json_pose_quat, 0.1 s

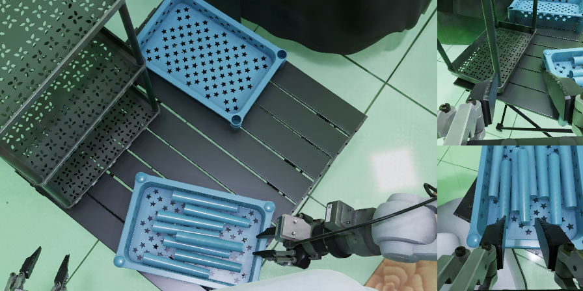R 181 -65 124, 11 66 -75, 92 -35 -18, 32. L 224 290 191, 79 -37 -50, -42 -91 0, 45. Camera 102 25 1334, 22 -4 -97, -19 -98 0
{"right": {"position": [0.181, -0.065, 0.124], "rotation": [0.264, -0.786, -0.506, -0.238], "gripper": 0.032}, "left": {"position": [0.224, 0.290, 0.191], "rotation": [0.109, 0.846, -0.186, 0.488], "gripper": 0.045}}

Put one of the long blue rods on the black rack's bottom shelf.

{"right": {"position": [0.183, -0.062, 0.112], "rotation": [0.247, -0.783, -0.513, -0.251], "gripper": 0.031}}
